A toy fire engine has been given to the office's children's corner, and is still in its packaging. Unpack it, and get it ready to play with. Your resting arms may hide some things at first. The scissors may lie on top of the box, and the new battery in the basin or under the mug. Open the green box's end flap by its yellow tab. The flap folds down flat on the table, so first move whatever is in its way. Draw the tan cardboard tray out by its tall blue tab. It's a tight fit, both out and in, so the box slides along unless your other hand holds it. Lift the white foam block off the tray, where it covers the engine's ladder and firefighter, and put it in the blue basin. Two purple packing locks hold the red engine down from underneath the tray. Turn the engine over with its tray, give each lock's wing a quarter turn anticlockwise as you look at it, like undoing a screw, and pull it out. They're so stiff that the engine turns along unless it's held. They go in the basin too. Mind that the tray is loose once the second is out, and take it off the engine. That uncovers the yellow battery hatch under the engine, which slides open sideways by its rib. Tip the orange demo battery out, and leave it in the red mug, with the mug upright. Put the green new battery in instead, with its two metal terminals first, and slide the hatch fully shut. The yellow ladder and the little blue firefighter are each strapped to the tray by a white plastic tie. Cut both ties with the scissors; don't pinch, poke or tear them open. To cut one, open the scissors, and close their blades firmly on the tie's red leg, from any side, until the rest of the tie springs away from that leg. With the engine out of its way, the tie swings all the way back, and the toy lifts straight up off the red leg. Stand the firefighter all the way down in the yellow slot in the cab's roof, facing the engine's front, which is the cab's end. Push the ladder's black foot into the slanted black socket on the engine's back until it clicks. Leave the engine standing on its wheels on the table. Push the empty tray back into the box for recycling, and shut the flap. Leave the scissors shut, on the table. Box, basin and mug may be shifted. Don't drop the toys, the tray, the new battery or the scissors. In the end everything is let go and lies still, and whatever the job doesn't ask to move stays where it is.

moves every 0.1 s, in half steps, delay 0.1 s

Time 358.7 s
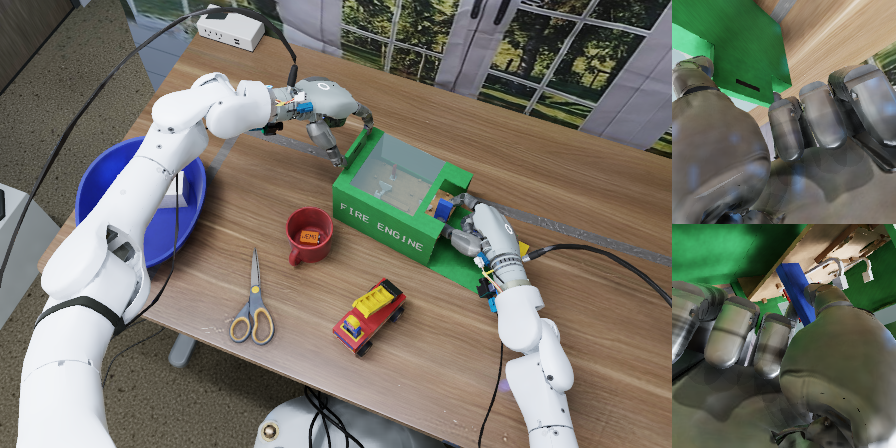C562 R550740382437563545444503417008e571699238 L505720407516598493551498586068e427662317

R494500502
R494500502
R494500502
R494500502
R494500502
R494500502
R494500502
R494500502
R496500501
R496500499
R496500499
R498500501500500500519
R500500500500500500519
R519500489500500500512
R540502475 L498500505
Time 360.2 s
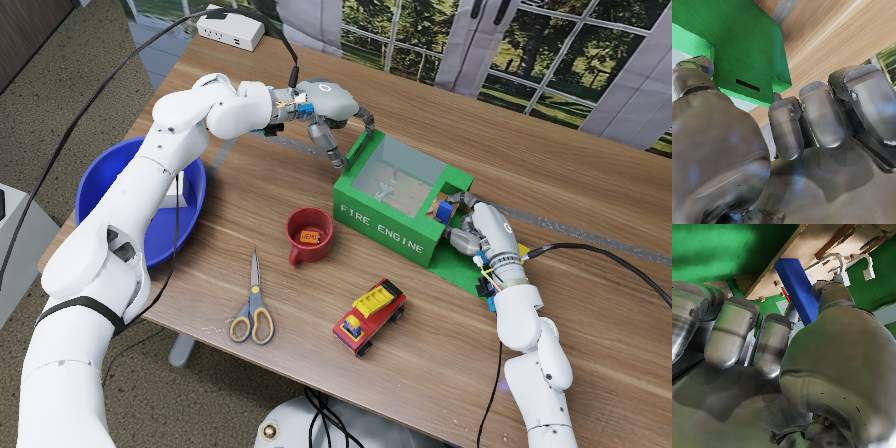C562 R550740382436563545445503417021e572699238 L506720406516598492552498586068e428662317

R555506470499500496500 L498498505
R554510472497500492500 L498498505
R553508477496502489500 L498500505
R554508479495502485500 L498498505
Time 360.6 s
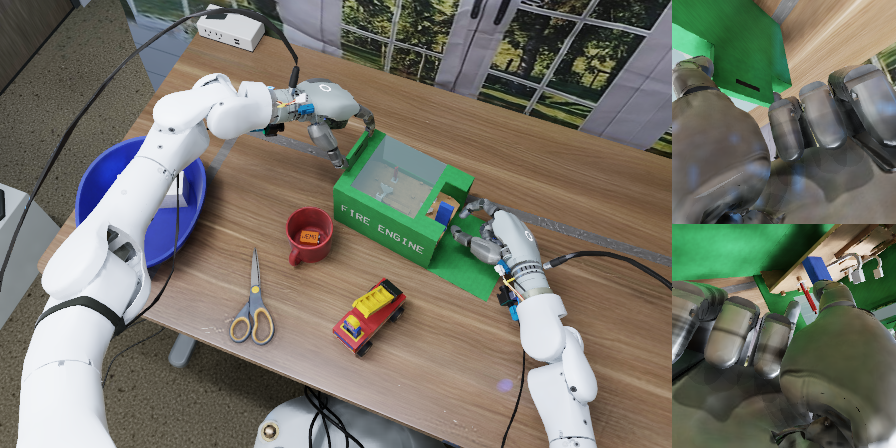C562 R560740377439566544444504417021e577699234 L506720406516598492552498586068e428662317

R555510480491502482500 L498498505
R555512482491502480500 L498500505
R552512486491502480513 L498498505
R552514486488502479513 L498498505
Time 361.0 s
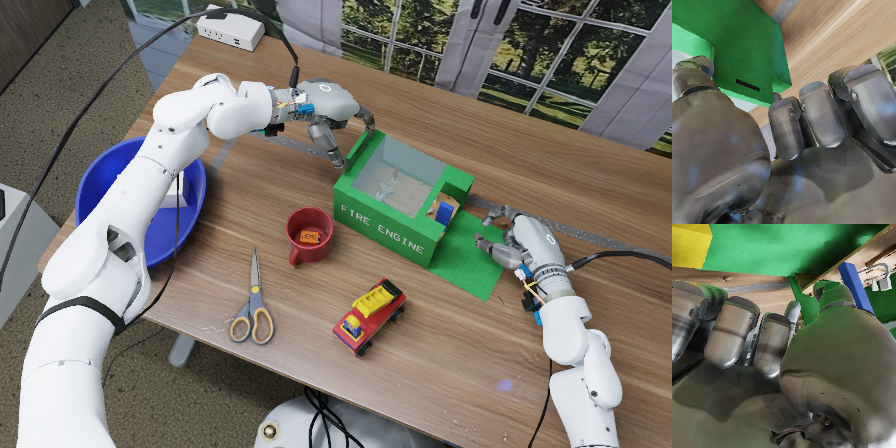C562 R571742374449576540444507417028e582697231 L506720406516598492552498586068e428662317

R552512486486500478517 L498498505
R553508487486500479512 L498498505
R532504495492500488505 L498500505
R528508494492498488507 L498500505
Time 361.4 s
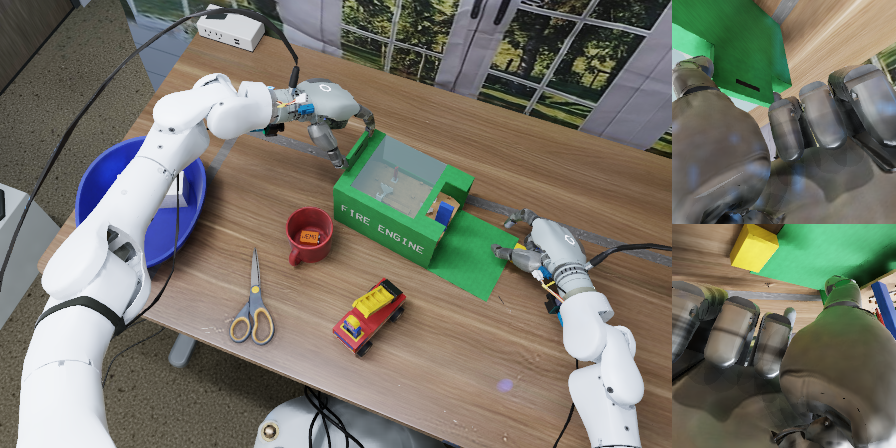C562 R581744372459585534445506417043e586694230 L506720406516598492552498586068e428662317

R528514490489498487507 L498498505
R535514492489500487500 L498498505
R521508494493500492500 L496498506
R514510497494498494500 L496498506
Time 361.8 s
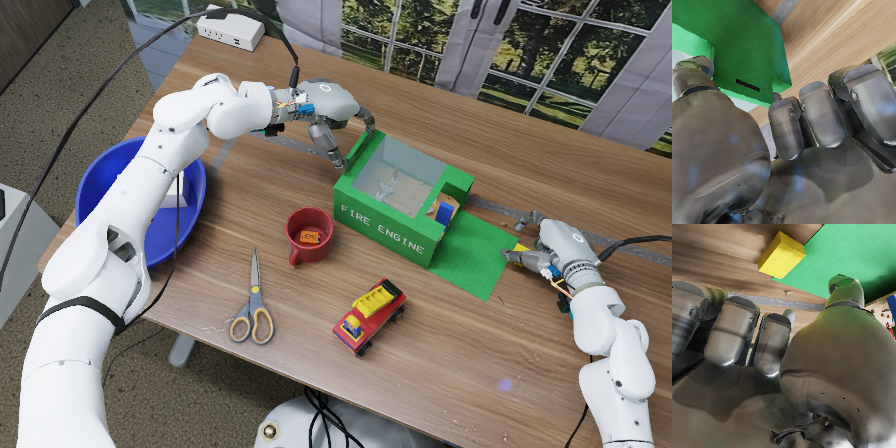C562 R585746371465590528446505416049e588692232 L506720406516598492552498586068e428662317

R517516494494498494500 L498498505
R517514494493500492500 L498498505
R517514494493500492500 L496498506
R513512495494498494500 L496498506
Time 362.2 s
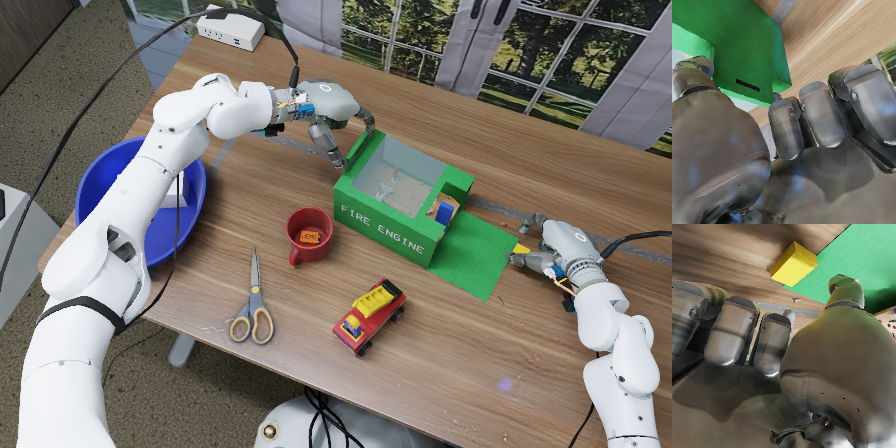C562 R587748370469592523447504415049e589691233 L506720406516598492552498586068e428662317

R514512497494498494500 L498498505
R515512495495500493500 L498498505
R509508497 L496498506
R505506496 L496498506
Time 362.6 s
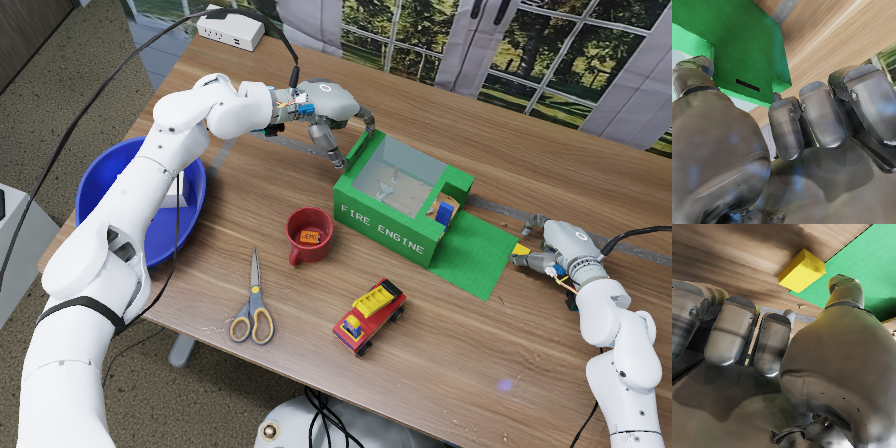C562 R589750370472594521448503415049e590690234 L506720406516598492552498586068e428662317

R503504497 L498498505
R504504499 L498498505
R504502499 L496498506
R504502499 L496498506
R504502499 L498498505
R504504499 L498498505
R503504497 L496498506
R503502497 L496498506
R504502499 L498498505
R504504499 L498498505
R501504497 L496498506
L496498506
L498498505
R506514494 L498498505
R508528487500502500500 L496498506
R507538485 L496498506
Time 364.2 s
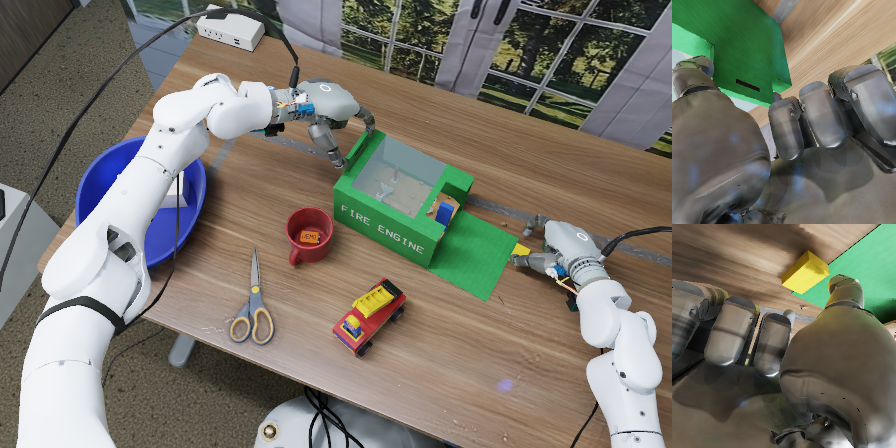C562 R590751369472594521448504415049e589691234 L506720406516598492552498586068e428662317

R505538485 L498498505
R502522493 L498498505
R501512496 L496498506
R499506498498502501460 L496498506
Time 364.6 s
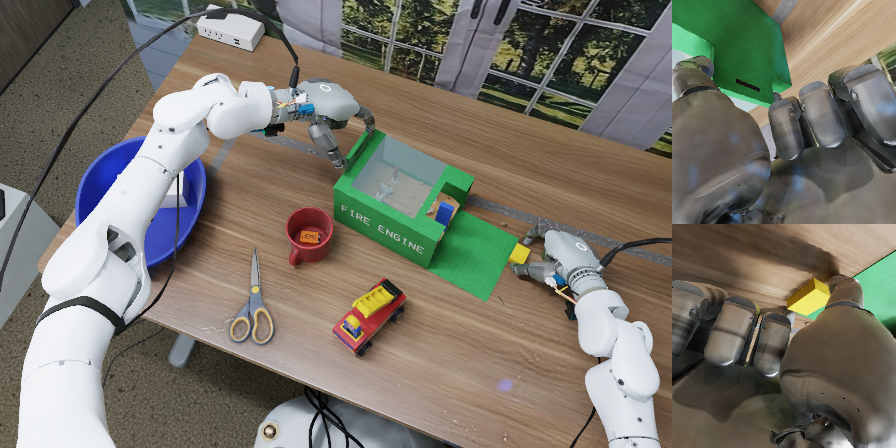C562 R591756368472594521447503415049e589691233 L506720406516598492552498586068e428662317

R499504498498502501460 L498498505
R501504497499500498467 L498498505
R501504497500500500467 L496498506
R501504497500500500467 L496498506
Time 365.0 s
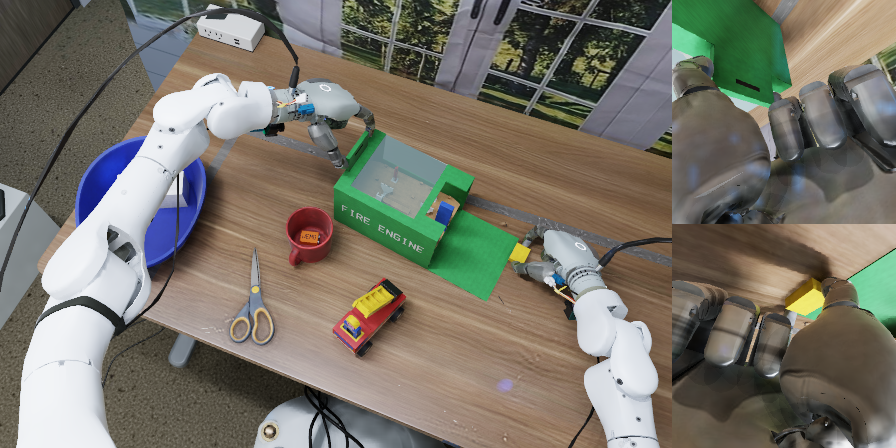C562 R590756368472594521447503415036e589691233 L506720406516598492552498586068e428662317

R497474499497500499490 L498498505
R494444502496500495490 L498498505
R484424510 L496498506
R474418518501500496490 L494498506
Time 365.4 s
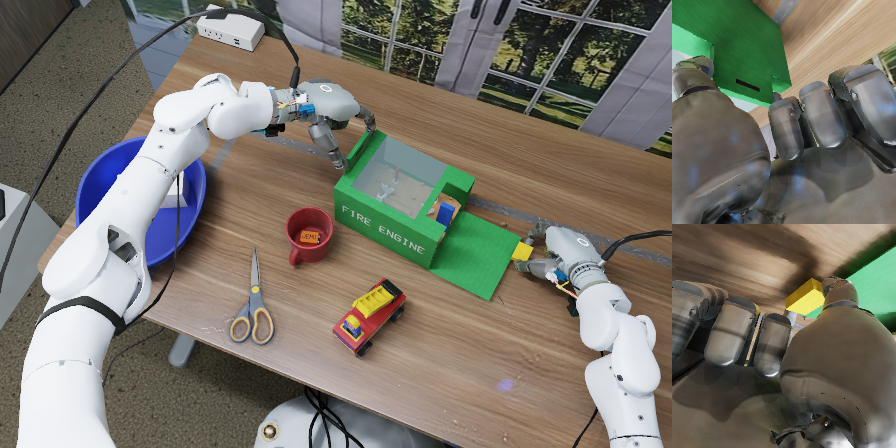C562 R590749367475595518447502415036e590691233 L506720405516598492552498585068e428662317

R466422523 L494498506
R461424527501498497490 L496498506
R457434528 L496498506
R455440529501498497490 L498500505
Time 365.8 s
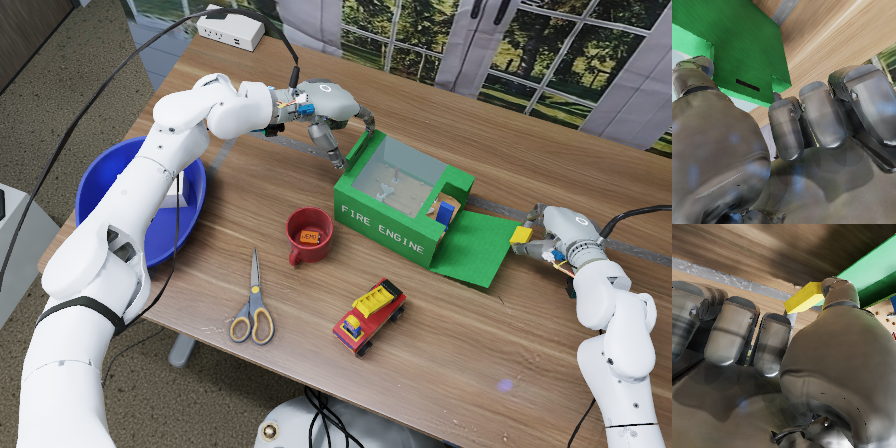C562 R585736371478596516446502416036e590689235 L506720406516598492552498586068e428662317

R453448528 L498498505
R449452529499498498490 L498498505
R447458530499498498490 L497498503
R446462532499498498490 L497498503
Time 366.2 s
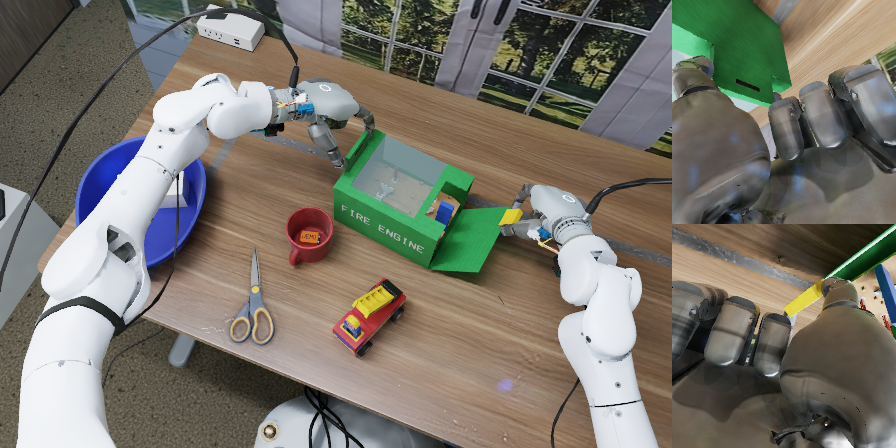C562 R577728376480597515446502416036e588688242 L506720406516598492552498586068e428662317

R444470533499498496490 L498500505
R445474530 L499498504
R464486519 L497498503
R469492515 L497500503
